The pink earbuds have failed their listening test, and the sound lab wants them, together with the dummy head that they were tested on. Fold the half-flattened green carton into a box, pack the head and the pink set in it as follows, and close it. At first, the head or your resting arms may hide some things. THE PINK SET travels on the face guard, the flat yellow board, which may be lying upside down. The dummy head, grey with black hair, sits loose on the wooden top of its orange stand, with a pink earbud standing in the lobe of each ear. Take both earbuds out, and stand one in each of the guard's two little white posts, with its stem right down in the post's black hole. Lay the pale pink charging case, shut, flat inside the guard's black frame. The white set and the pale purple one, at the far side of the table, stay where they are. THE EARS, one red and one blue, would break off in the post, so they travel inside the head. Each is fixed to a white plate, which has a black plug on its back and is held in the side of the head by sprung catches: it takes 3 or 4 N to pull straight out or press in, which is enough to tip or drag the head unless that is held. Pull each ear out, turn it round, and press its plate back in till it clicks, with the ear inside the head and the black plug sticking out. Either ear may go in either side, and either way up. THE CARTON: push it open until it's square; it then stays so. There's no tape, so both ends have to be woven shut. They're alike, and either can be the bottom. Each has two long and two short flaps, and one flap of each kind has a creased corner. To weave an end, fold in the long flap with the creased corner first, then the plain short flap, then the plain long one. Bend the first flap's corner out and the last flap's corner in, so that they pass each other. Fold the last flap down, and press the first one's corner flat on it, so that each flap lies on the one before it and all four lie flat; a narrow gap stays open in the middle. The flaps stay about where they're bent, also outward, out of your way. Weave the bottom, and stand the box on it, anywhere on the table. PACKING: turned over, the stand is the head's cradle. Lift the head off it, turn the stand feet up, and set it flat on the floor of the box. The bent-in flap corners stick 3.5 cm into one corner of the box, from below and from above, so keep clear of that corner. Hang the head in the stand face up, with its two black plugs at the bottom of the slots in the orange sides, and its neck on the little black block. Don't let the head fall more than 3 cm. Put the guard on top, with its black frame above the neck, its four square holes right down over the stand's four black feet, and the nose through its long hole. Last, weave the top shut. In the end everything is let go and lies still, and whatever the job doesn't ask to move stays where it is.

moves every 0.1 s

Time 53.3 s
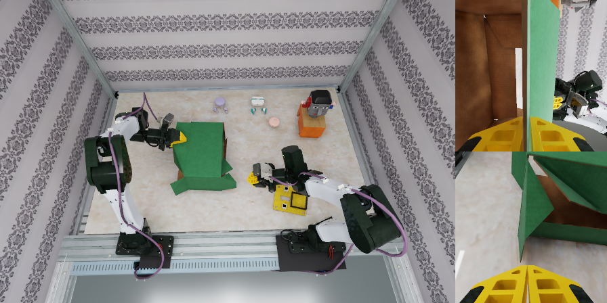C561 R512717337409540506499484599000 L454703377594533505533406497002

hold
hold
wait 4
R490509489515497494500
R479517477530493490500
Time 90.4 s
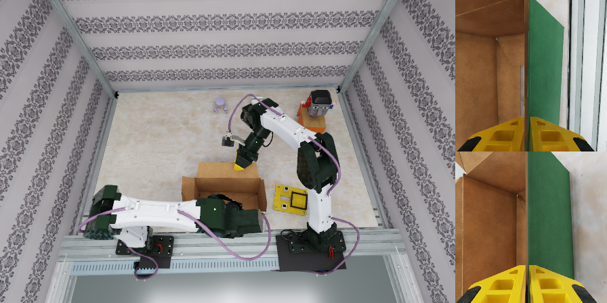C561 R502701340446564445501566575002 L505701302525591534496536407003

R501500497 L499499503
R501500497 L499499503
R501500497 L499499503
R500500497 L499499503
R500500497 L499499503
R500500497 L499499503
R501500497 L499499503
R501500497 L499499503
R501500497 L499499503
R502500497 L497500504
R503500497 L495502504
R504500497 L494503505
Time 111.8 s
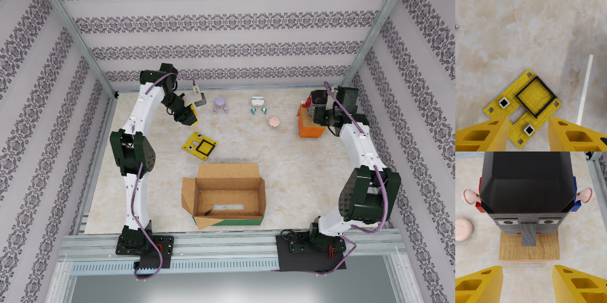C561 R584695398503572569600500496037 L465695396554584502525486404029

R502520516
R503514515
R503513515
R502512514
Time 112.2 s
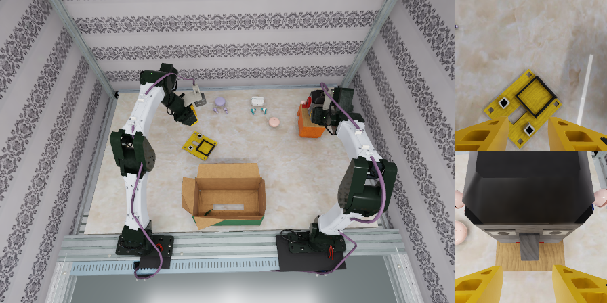C561 R584700401503573569600500496037 L465695396554584502525486404029

R502510512
R502506510
R503505509
R503505510
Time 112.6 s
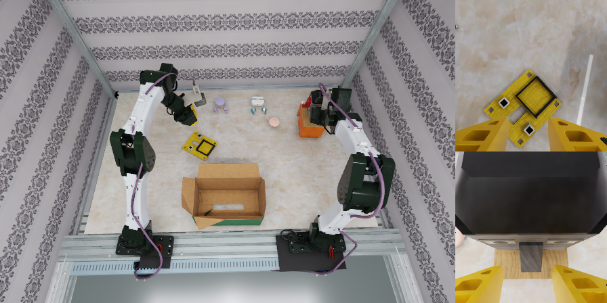C561 R584703404503573569600500496037 L465695396554584502525486404029

R503506510
R503506510
R503503508
R503500507
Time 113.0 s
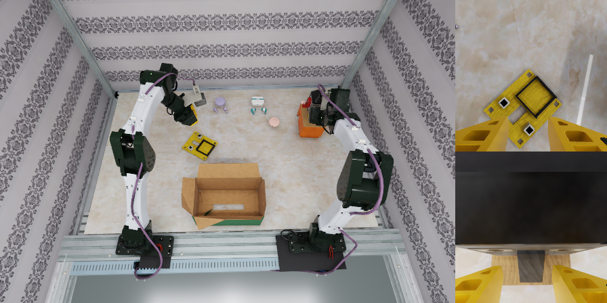C561 R584705405503573568600500496037 L465695396554584502525486404029

R503498506
R503498505
R502499505
R503499505
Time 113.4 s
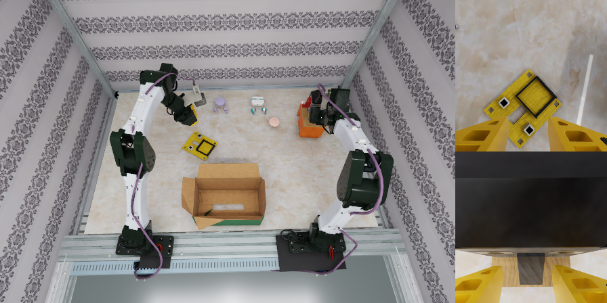C561 R584705406503572569600500496037 L465695396554584502525486404029

R502499504
R502498503
R501497503
R501497502
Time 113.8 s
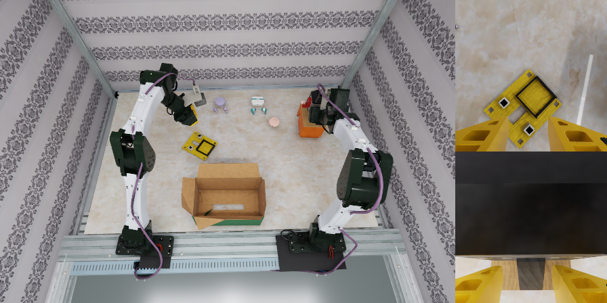C561 R584705406503572569600500496037 L465695396554584502525486404029

R501497502
R501498501
hold
hold
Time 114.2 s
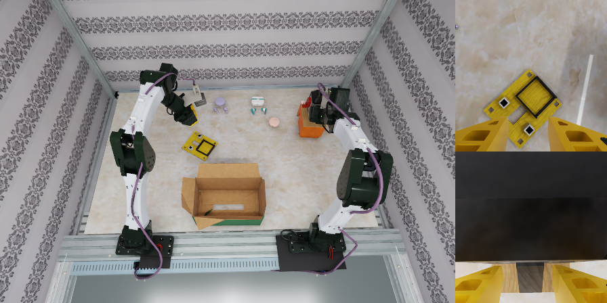C561 R584704407503572570600500496037 L465695396554584502525486404029

hold
hold
R500501499500499499464
R500501499500499500464
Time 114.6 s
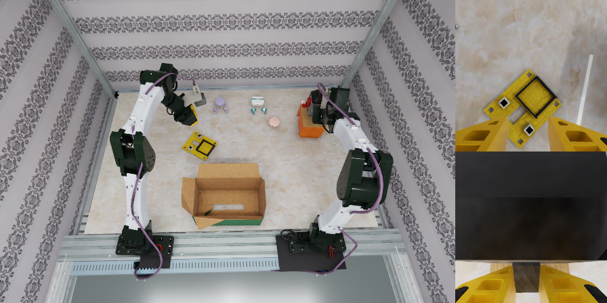C561 R584704407504572570600500495015 L465695396554584502525486404029

R500501499500499500486
R500501499500499500486
R500501499500499500486
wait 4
R501494502502500499490
R501487505505500499490
R501482505505500499490
R501477505505500499490
R501470504504500499490
R501464504504500499490
R501453503503500499490
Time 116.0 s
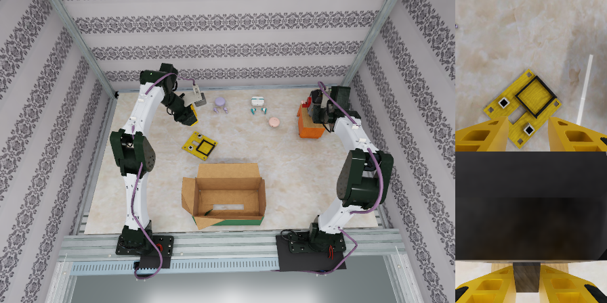C561 R584703406503573568600500495015 L465695396554584501525486404029

R501444503504500499490
R488446500503500500490
R476454496502500500490
R462469491500500501490
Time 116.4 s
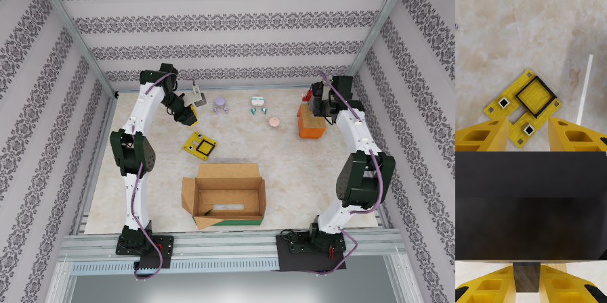C561 R582694407503574567600500496015 L465695396554584501525486404029

R455477488
R456478489502502501490
R471474492505504501490
R474474492506505501490
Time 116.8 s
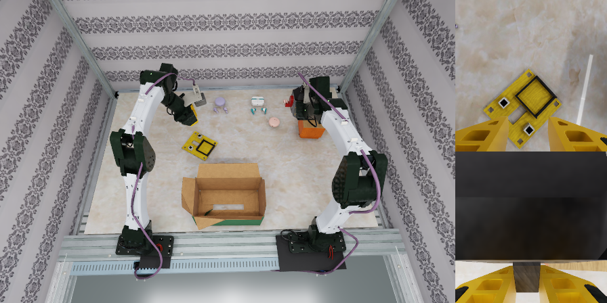C561 R565697402498580560600501502015 L465695396554584501525486404029

R473475492507506501490
R467477490507505501490
R470477491507504501490
R471479490506504501490
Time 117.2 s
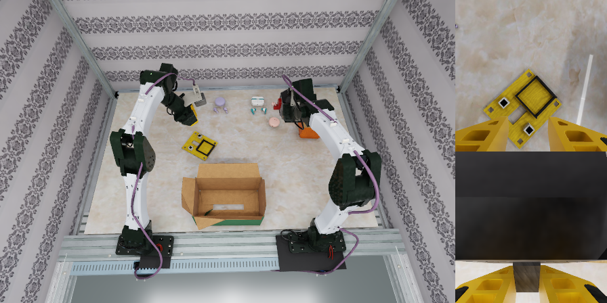C561 R553698400498580559600501503015 L465695396554584501525486404029

R473480490507505500490
R469483489506506500490
R474483491506505500490
R474485492506505501490
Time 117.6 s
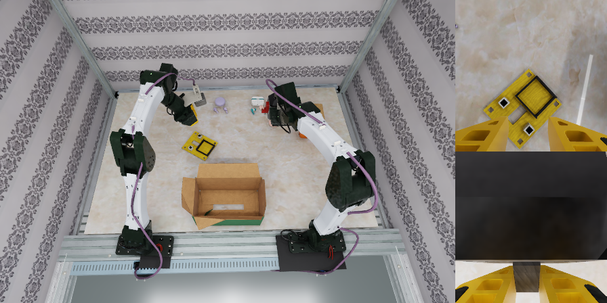C561 R541698396497580559600500505015 L465695396554584501525486404029

R474489493506506500490
R470492493506506500490
R474494494505505500490
R474498496505506499490
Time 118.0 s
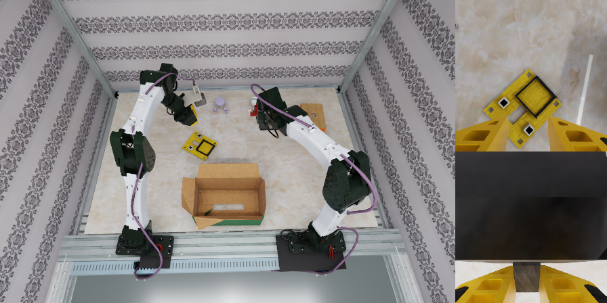C561 R529699393496580560600501506015 L465695396554584501525486404029

R474500498505507499490
R468501498506507499490
R473495500507506500490
R472492502508506500490
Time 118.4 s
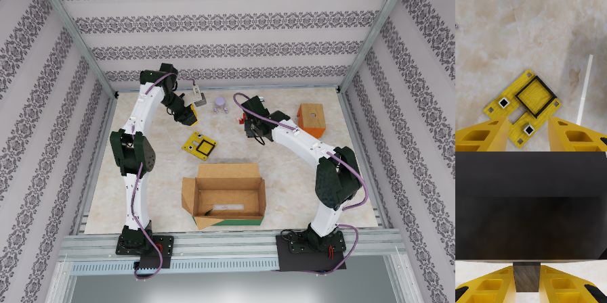C561 R519705388498582558600498507015 L465695396554584501525486404029

R471488504510507501490
R465488505511508501490
R469485506511507502490
R469485506512507502490
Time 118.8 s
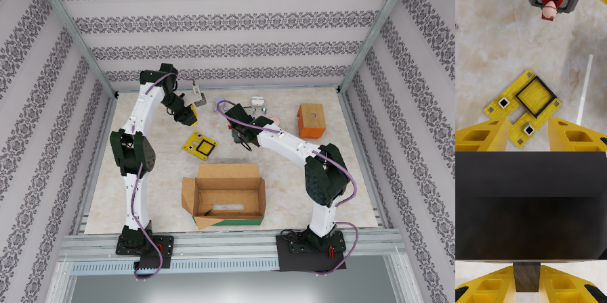C561 R509709385499581558600497507015 L465695396554584501525486404029

R470486507512508502490
R466487507513508502490
R469486507513507503490
R473486506512507503490
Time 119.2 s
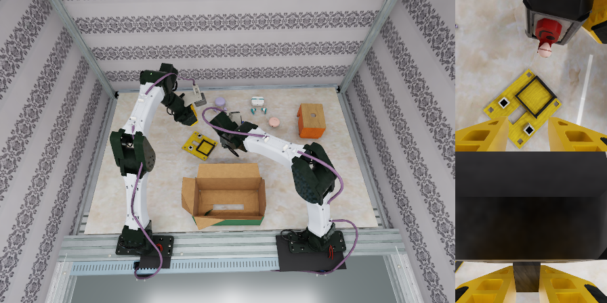C561 R497713383499580560600496507015 L465695396554584501525486404029

R479483509512508503490
R481482511513509503490
R484482510512508502490
R487482509511507502490
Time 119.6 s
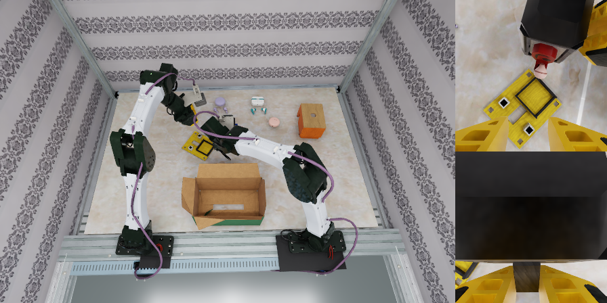C561 R491716382500578562600496505015 L465695396554584501525486404029

R489481510511507502490
R491480510511507502490
R492480510511507502490
R492480509510506502490
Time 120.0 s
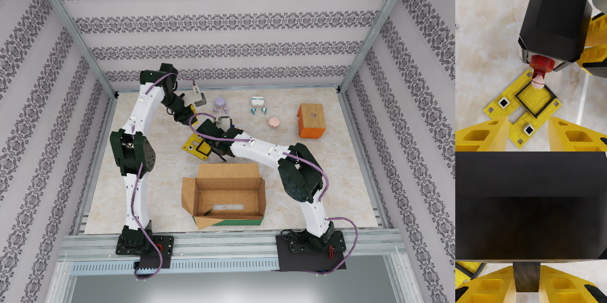C561 R488717382500578563600496504015 L465695396554584501525486404029

R492480509510506502490
R493480510510506502490
R496479510510506501490
R498479510509506501490
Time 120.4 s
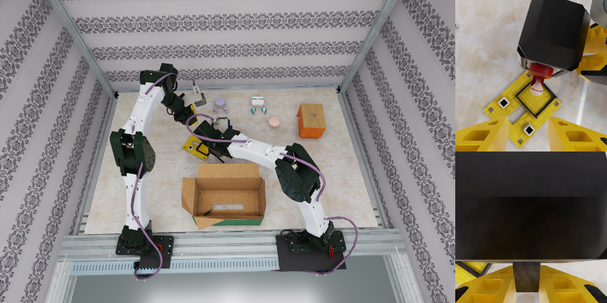C561 R486717381500577564600497503015 L465695396554584501525486404029

R500478510509506501490
R500478510509505501490
R501479509509505500490
R501479509509505500490
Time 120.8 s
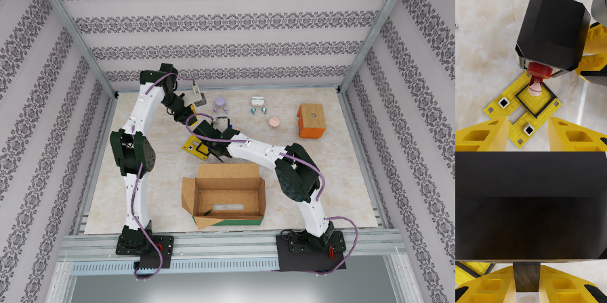C561 R485716382500576565600498502015 L465695396554584501525486404029

R501481508508505500490
R502486506506504500490
R504492503504503499490
R504497501
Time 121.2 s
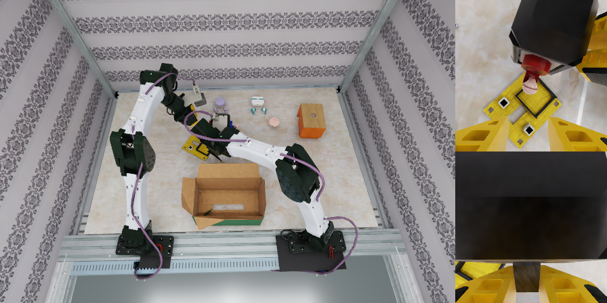C561 R485712384503572570600498499015 L465695396554584501525486404029

R502498500
hold
hold
hold
L506505501501500496500
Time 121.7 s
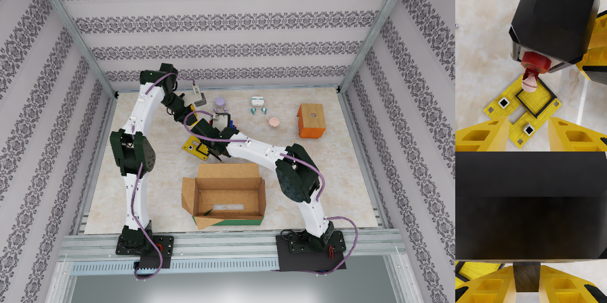C561 R485712384503571570600497498015 L465695395554584501525485404029

L513511502502499492500
L512507502503499493500
L510492506506499494500
L513484508509500495500
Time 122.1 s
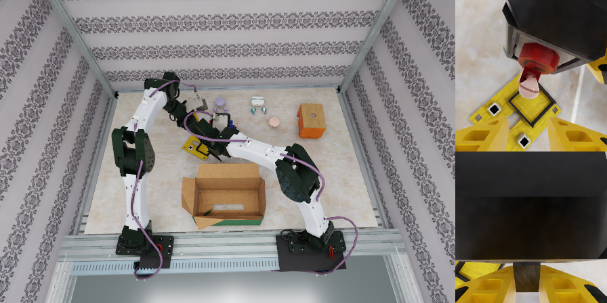C561 R485712384503571570600497498015 L467703395558582499525481405029

L515487505508500496500
L515493502506500498500
L515495502505500498500
L515494502505500498500
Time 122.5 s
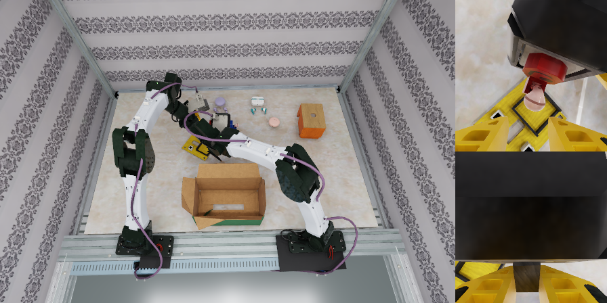C561 R485712384503571570600497498015 L469705396559581501526482405029

L513493502504500499500
L512492501504500499500
L511493501504500499500
L511495501504500499500
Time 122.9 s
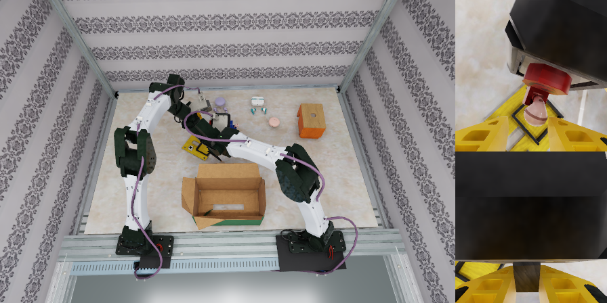C561 R486712384503571570600497498015 L471707396559581501526483405029

L509493500504500499500
L508490501504500499500
L507488501504500499500
L506487501504501499500
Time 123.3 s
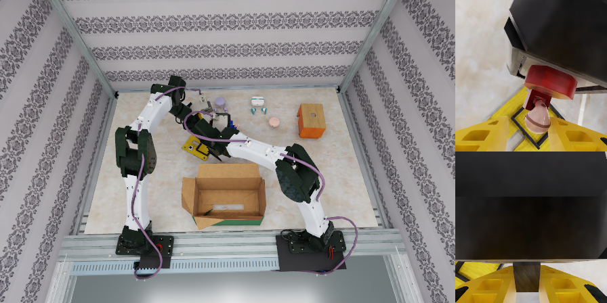C561 R486712384504571570600497498015 L472708397559580502526483405029

L506487500504501500500
L506487500504501500500
L505487500504501500500
L503488501503500500500
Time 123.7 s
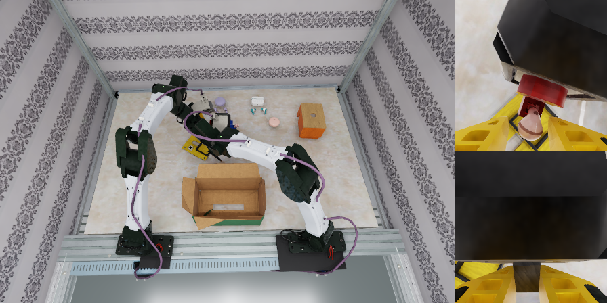C561 R486712384504571570600497498015 L473707396560580502525484404029

L501491502
L499495503
L499498503
L499499503
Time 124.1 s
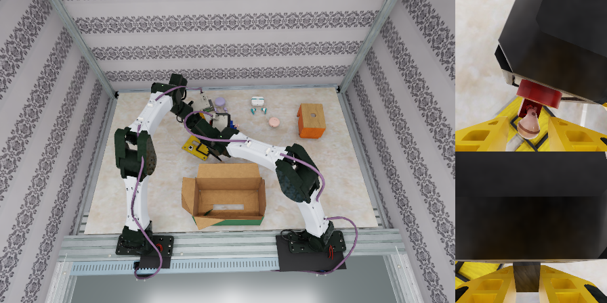C561 R486712384504571570600497498015 L473705396560580503525485404029

L499500502
hold
L499502500
L499503500
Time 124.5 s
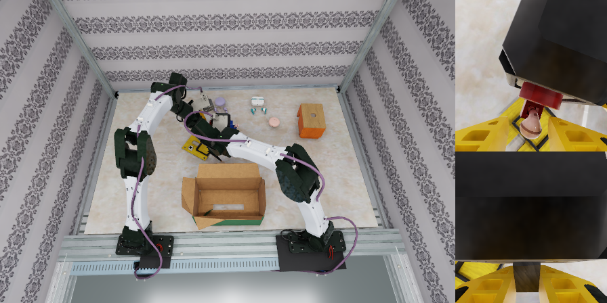C561 R486712384504571570600497498015 L473704397560580504525486404029

L499503500
L499503500
L499503499
L499503499
L499502499
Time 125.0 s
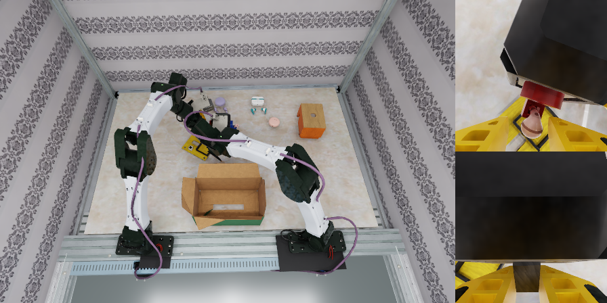C561 R486712384503571570600497498015 L473704397560580504525486404029

L500502499499500500483
L500502499500500500483
L500502500500500500491
L500502499
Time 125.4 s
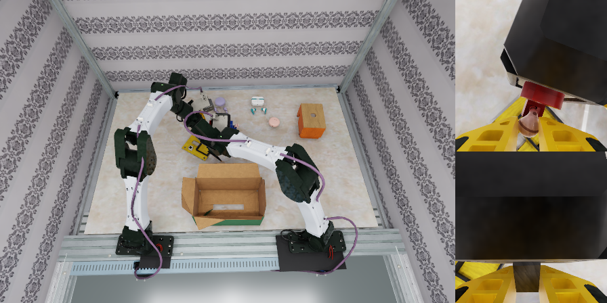C561 R486712384503571570600497498015 L473704397560580504525486404015

L500502499
L500502499
L500502499
L499502499
L499498499
L499494499
L499490499
L499486500
L499481501
L498478500
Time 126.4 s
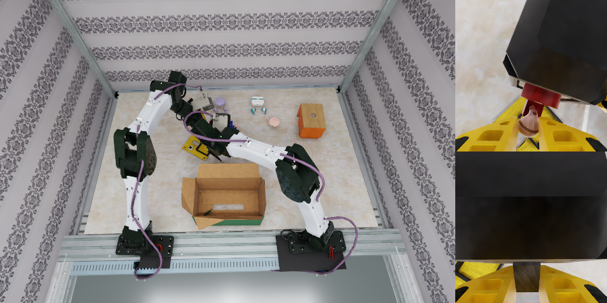C561 R486712384503572570600497498015 L473701397559580505525487404015

L497475499
L496473498
L489481493495491504500
L481494489490482509500
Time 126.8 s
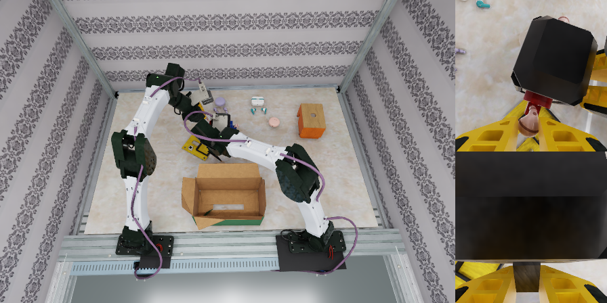C561 R486712384503572570600497498015 L473694397559581508529489405015

L471512483487469513500
L466518481488461516500
L464525485493455515500
L465529496499452515500
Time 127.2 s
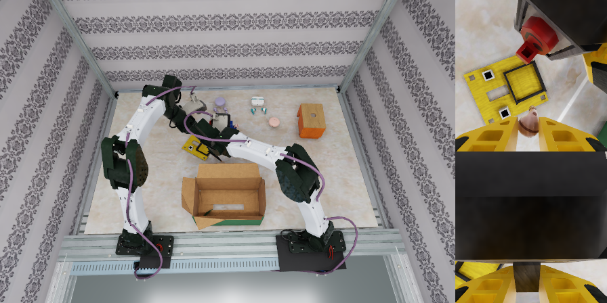C561 R486712384503572570600497498015 L462702387541591511562481424015

L468541501503452512500
L471547506506453511500
L480541513508466507500
L488530520510477504500
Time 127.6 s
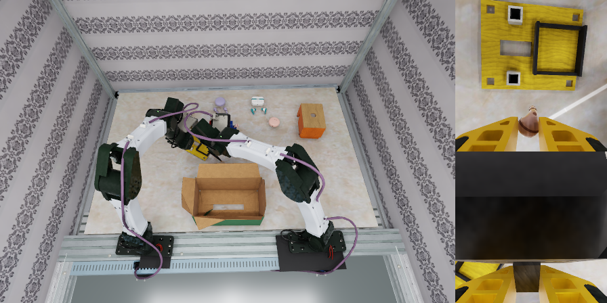C561 R486712384503572570600497498015 L453720381523596519588489454015

L496522524511487501500
L499523520510493500500
L500517515507497501500
L501511512505498501500
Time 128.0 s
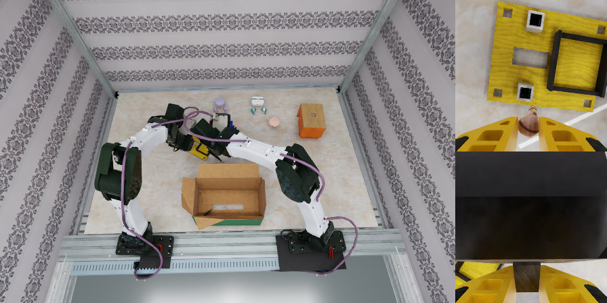C561 R486712384503572570600497498015 L452725384521594526591491460015

L501506511504499501500
L500507508
L499508505
L499509504
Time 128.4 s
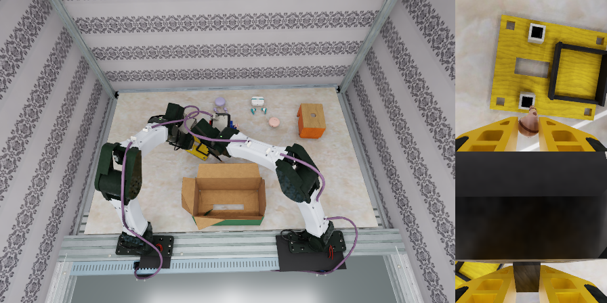C561 R486712384503572570600497498015 L453724386521593530591492460015

L499509503
L499509501
L499507500
L500504500
